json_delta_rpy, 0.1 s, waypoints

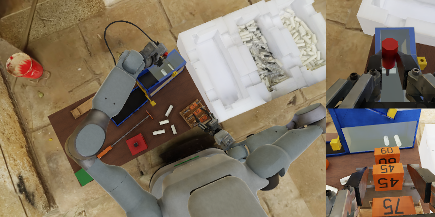R 277 -157 332, 88 25 -40, 27 -96 0, 55. L 605 -94 447, 18 -56 -81, -95 -31 1, 18. Camera 275 58 1493, 8 -4 -100, -38 -92 0

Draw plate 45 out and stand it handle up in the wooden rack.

{"right": {"position": {"x": -1.4, "y": -0.9, "z": -1.0}, "rotation": {"roll": -0.2, "pitch": 0.2, "yaw": 0.2}, "grip": 0.61}, "left": {"position": {"x": 0.0, "y": 0.0, "z": 0.3}, "rotation": {"roll": 0.0, "pitch": -0.1, "yaw": 0.0}, "grip": 0.00}}
